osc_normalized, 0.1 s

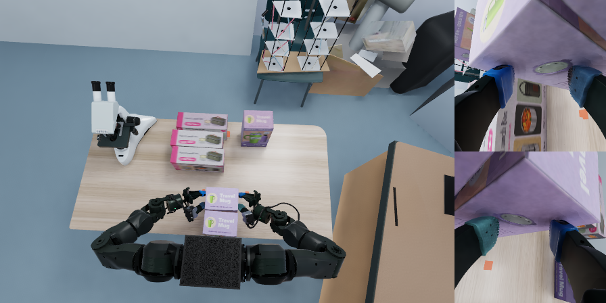R 211 -87 175, 50 74 -44, 67 -1 74, 50. L 214 60 178, 44 -81 -39, -65 1 -76, 50. Camera 53 -35 1230, 33 0 -94, 2 -100 0

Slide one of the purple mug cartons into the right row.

[0.001, -0.005, 0.015, -0.006, -0.002, 0.000, -0.08, 0.005, 0.004, 0.011, 0.003, -0.002, 0.007, -0.09]
